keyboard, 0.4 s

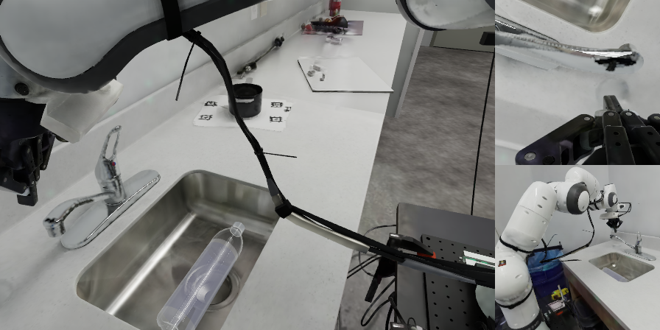R -306 290 337, -25 97 -3, 0 -3 -100, 0. Camera 460, 0 57 82, 100 0 0

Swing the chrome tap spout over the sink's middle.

> d21 f16 s2
